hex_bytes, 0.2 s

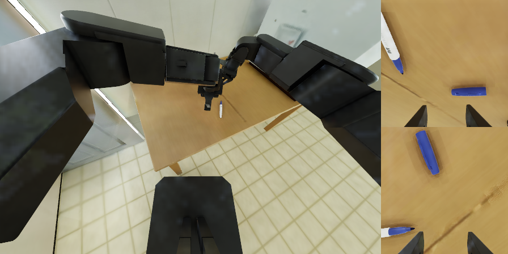R 167 375 493, -24 97 8, 30 0 95, 35. L 100 385 404, 18 91 37, -97 11 19, 31. Base. Camera 470, 0 87 50, 100 0 0

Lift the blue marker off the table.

9C57578528138337AAA52A396178698239427A9ACD800800805
